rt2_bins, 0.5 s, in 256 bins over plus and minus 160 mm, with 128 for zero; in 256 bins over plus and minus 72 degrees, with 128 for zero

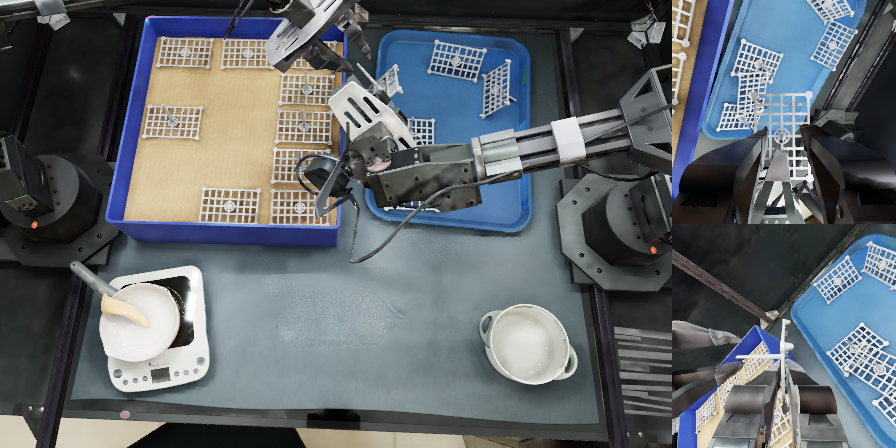R 125 -50 200, 83 0 -55, -40 -69 -61, 2. L 174 -12 222, 3 -63 -78, 38 -71 59, 23. Camera -277 -1 813, 32 1 -95, 4 -100 0

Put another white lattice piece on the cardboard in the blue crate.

0 128 128 128 128 128 128 255 125 122 122 128 128 128 138
